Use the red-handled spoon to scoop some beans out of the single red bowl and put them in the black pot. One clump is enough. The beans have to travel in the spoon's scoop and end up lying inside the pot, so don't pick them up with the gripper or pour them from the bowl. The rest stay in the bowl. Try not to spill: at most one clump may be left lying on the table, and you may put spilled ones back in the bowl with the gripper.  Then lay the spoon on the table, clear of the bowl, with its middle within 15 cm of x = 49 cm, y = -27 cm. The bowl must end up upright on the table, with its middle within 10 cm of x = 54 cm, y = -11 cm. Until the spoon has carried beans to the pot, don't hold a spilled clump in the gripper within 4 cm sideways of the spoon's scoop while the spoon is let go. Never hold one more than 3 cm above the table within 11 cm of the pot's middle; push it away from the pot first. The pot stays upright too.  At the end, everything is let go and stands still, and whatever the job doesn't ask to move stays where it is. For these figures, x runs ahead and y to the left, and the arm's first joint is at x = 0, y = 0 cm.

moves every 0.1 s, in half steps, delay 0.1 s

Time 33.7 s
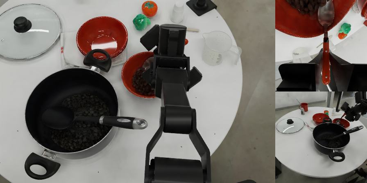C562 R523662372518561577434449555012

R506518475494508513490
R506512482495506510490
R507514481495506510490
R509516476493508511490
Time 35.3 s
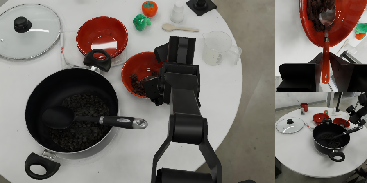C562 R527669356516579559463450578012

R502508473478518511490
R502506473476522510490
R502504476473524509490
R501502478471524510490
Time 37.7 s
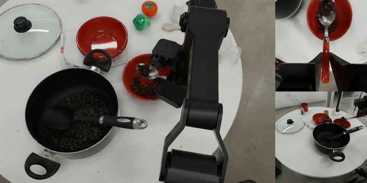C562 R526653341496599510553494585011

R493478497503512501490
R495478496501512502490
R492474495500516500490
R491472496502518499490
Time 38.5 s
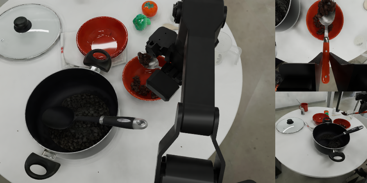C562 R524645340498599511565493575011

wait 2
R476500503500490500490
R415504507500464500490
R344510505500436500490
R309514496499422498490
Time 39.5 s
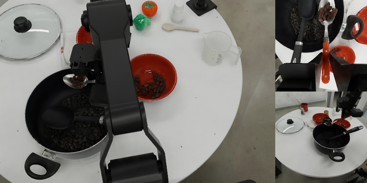C562 R482648338492599508513493599011

R504500500
hold
hold
hold
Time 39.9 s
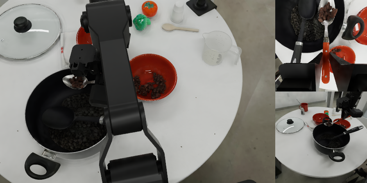C562 R483648338493599508513493599011

hold
R499498505504492495490
R496500509506484491490
R493500516512476486490
R490500518515470482490
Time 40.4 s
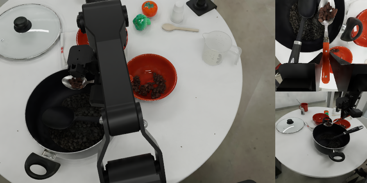C562 R482648340497599512504488599011

R490500518515468482490
R491498517514470480490
R493500519514470480490
R493500519515470482490
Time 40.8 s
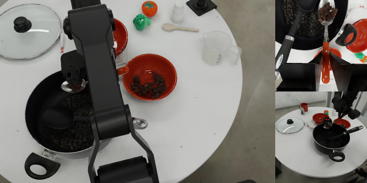C562 R479648343506597522481479596011

R493500519515470482490
R490500518514470480490
R490498518515470479490
R489502516516468481490
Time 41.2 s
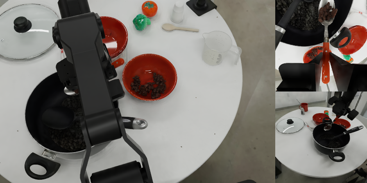C562 R477648347512593534458474587011

R489506513515470482490
R488504512516472481490
R486504508519472481490
R484506505519470481490
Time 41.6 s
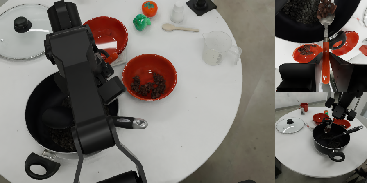C562 R474649349515587548437471572011

R483508503520472483490
R484512500520474483490
R483512499524474486490
R486514497526474484490
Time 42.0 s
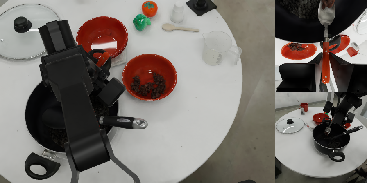C562 R471651349514577563422470554011

R489506490529478490490
R492500486531480493490
R495488484527486498490
R501476486524492502490
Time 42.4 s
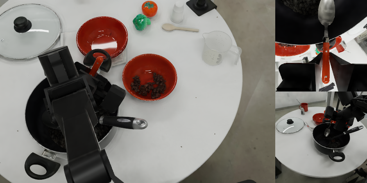C562 R468651346507562578413465535011

R502472485521494504490
R503476486518496503490
R503476489515496502490
R504476488516498504490
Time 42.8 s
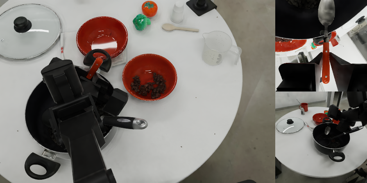C562 R469645343503551586414458529011

R504474488516498504490
R503476493502504508490
R507478500489510509490
R510474508481514511490
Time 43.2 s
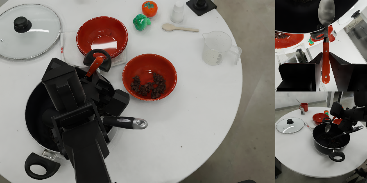C562 R470640342503549587416454529011

R511476507478516513490
R508480505485512509490
R507486503483512510490
R509486504478514513490
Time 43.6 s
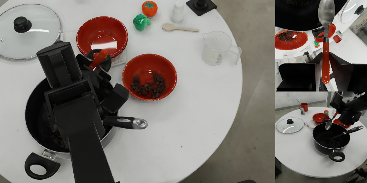C562 R472636344507560580423453543011

R511480503475518517490
R513484502474520516490
R514488501474520516490
R512490500473518517490
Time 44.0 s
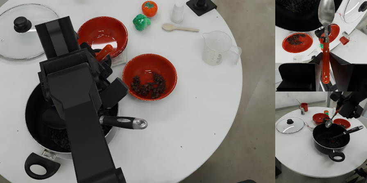C562 R475633345510574566436454561011

R512488500474518516490
R510490497473518517490
R509492499476516514490
R509492499481514511490
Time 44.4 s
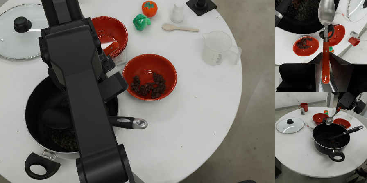C562 R477631345509586550450460577011

R504498500490508506490
hold
hold
hold
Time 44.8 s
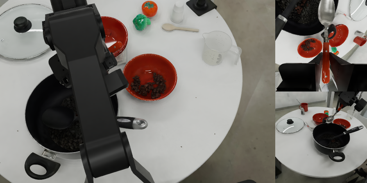C562 R478630345509588546453463580011

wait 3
R508508505498504504490
R537526519495518515490
R580550536490538527490
R619576547484558540490
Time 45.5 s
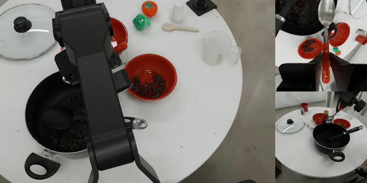C562 R485635349506590543467462586011

R652592546483572550490
R674602537483580557490
R687604520485584560490
R687600504488584561490
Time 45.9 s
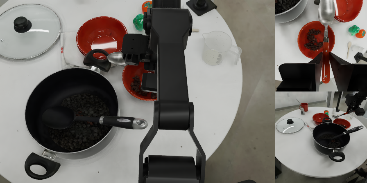C562 R520655356491594532530472591011

R677592487487580557490
R652576476491570550490
R614556476495554538490
R569534482498532524490
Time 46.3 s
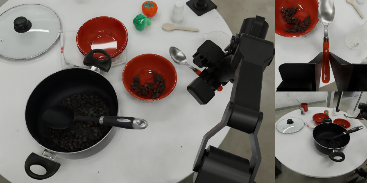C562 R553672351475591534577497564011

R526512493499512510490
hold
hold
hold
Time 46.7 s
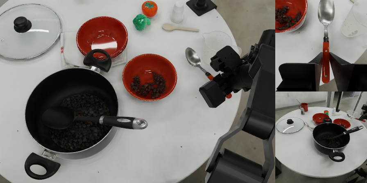C562 R556673351473590536580500560011

hold
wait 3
R498512501
R498522501
R500528500
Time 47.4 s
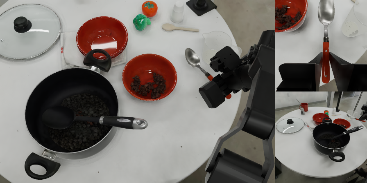C562 R556675351473590536580500560011

R502526499
R500524500
R500520500
R500520500
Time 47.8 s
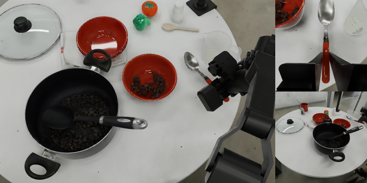C562 R556680351473590536580500560011

R500516500
R500514500
R500516500
R500512500
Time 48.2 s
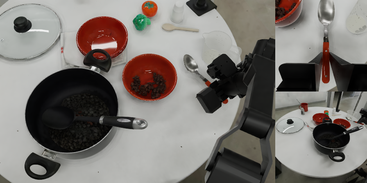C562 R556682351473590536580500560011

R500512500
R500510500
R500512500
R500510500
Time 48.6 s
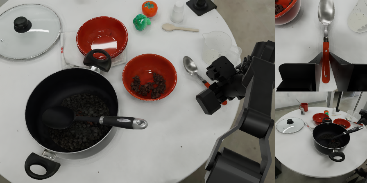C562 R556684351473590536580500560011

R500510500
R500512500
R500512500
R500512500
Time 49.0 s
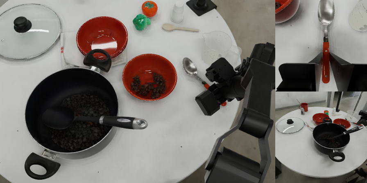C562 R556686351473590535580500560011

R500506500
R500508500
R498510501
R500506500
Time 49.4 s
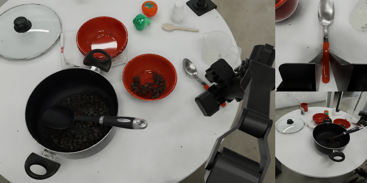C562 R556688351473590535580500560011

hold
hold
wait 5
R500500500500500500525
R500500500500500500525
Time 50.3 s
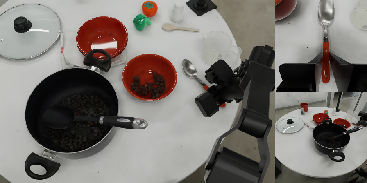C562 R556688351473590535580500560013

R502490496500500500523
R505480492
R507472489
R507472489
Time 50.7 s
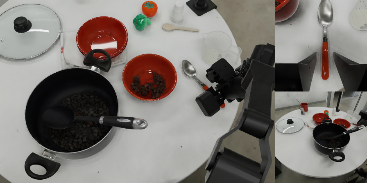C562 R556686350473590535580500560037

R507474489
R506474491
R506476491
R506474491
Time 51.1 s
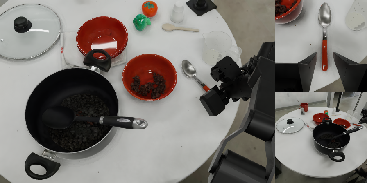C562 R558680348473590535580500560037

R505474490
R505474490
R507474489
R505474490
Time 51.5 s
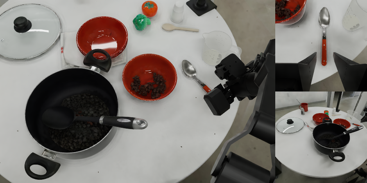C562 R559674346473590535580500560037

R506472491
R506474494
R504486495
R503494498
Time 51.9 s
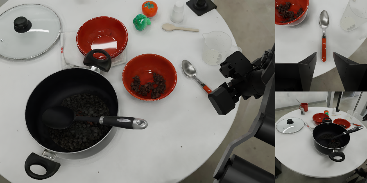C562 R560670344473590536580500560037

hold
hold
hold
hold
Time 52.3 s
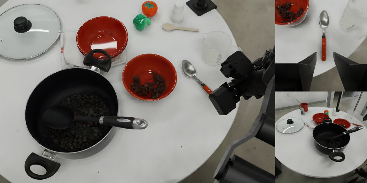C562 R560670344473590535580500560037

hold
hold
hold
hold
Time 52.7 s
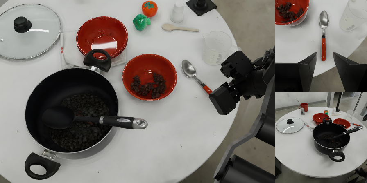C562 R561670344473590536580500560037

hold
hold
hold
hold
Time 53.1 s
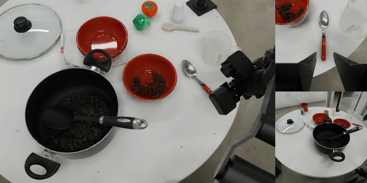C562 R561670344473590536580500560037

done
